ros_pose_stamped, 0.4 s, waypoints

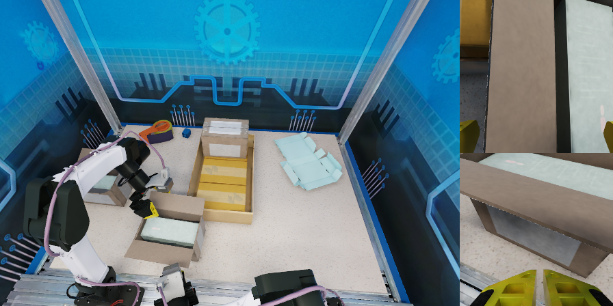R 54 98 97, 84 34 -43, 38 -92 1, 5. L 253 182 141, -31 -55 -78, -94 9 31, 92. Camera -83 -67 818, 65 4 -76, 6 -100 0
right_pose: {position: {x: 0.0538, y: 0.0983, z: 0.0974}, orientation: {x: -0.829, y: -0.170, z: -0.524, w: 0.099}}
right_gripper: {position: 0.0047}
left_pose: {position: {x: 0.2530, y: 0.1820, z: 0.1410}, orientation: {x: 0.669, y: -0.665, z: 0.087, w: 0.322}}
left_gripper: {position: 0.0920}

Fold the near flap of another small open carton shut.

right_pose: {position: {x: 0.0704, y: 0.0976, z: 0.1398}, orientation: {x: -0.840, y: -0.169, z: -0.505, w: 0.101}}
right_gripper: {position: 0.0040}
left_pose: {position: {x: 0.2493, y: 0.1822, z: 0.1404}, orientation: {x: 0.669, y: -0.665, z: 0.086, w: 0.322}}
left_gripper: {position: 0.0930}
